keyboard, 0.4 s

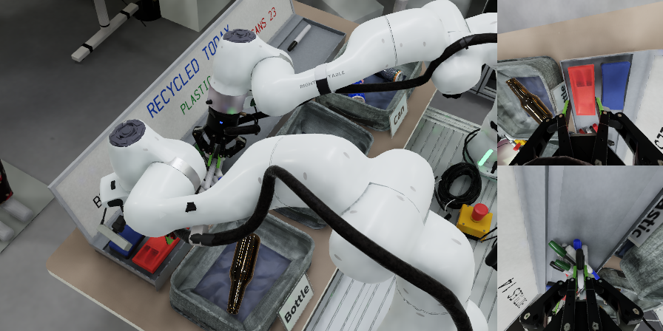R -73 1109 853, -18 96 -23, 97 14 -19, 15. L -187 1100 641, 6 100 -3, -85 7 52, 56. Camera 1199, 1 80 60, 100 -1 0

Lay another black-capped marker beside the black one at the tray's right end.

R> d21 r28 w40 i4 q12 j1 x15
